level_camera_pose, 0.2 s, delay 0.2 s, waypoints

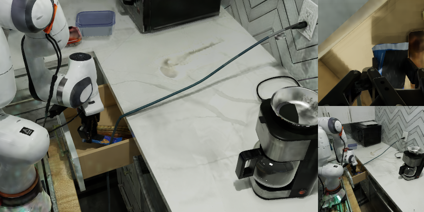R -247 1091 957, -1 100 -8, 29 8 95, 45. Camera 940, 0 70 71, 100 0 0
R438773489499600492529508595045

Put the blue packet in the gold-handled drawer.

R441780488498600492527509596011
